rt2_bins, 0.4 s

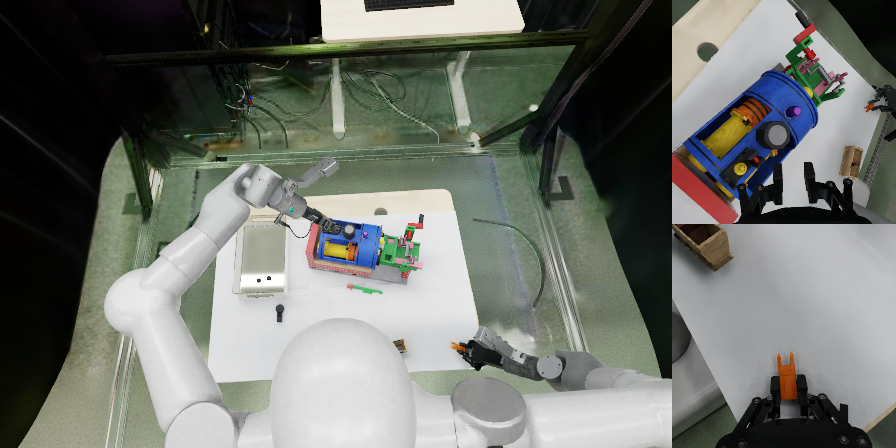R 191 -349 15, 36 60 -71, 86 -52 0, 15. L 490 0 261, -4 -63 -78, -73 -51 45, 21. Camera 30 4 1229, 43 -1 -90, -6 -100 -2

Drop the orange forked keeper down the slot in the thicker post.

0 129 129 152 123 125 132 255 128 128 128 128 128 128 184
